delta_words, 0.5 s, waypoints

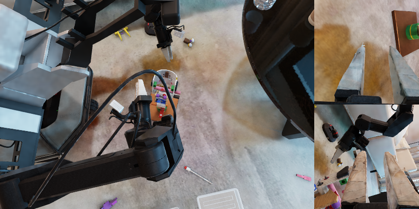R -62 672 311, -12 1 99, 32 -95 4, 20. L 60 903 561, 32 58 -74, -37 -65 -67, 33. Camera 987, 0 94 33, 100 0 0

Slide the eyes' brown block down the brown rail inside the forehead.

R right 0 open 1 L right 27 down 4 away 145 tipaway 25 ccw 4 tipright 20 open 1
